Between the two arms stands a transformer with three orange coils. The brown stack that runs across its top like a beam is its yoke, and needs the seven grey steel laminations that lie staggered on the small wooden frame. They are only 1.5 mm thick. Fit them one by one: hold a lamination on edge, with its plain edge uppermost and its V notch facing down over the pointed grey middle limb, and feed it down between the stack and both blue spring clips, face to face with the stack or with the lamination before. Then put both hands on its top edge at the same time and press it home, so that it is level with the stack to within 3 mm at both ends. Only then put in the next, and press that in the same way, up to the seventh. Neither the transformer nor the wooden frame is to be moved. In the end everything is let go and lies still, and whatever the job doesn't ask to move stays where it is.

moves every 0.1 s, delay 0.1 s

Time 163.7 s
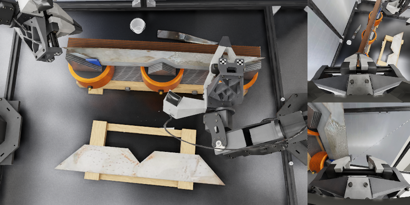C574 R536634321508512599497401513055 L458639331561575526529509405000

R530491504 L499507489
R523492503 L500507490
R518494503 L500506490
R518496504 L499507489
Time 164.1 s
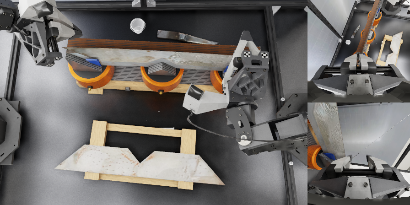C574 R545632322508514599498401514055 L458639329561575526529509405000

R515499503 L499507487
R511502503 L499508486
R505505501 L500511490
R502506501 L500514494
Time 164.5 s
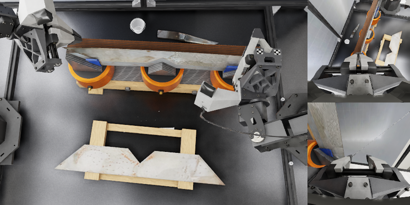C574 R550632323508514599497401514055 L457641326561575526530509405000

R499510500 L500518496
R498514500 L500520497
R497517500 L500522496
R497517499 L501523496
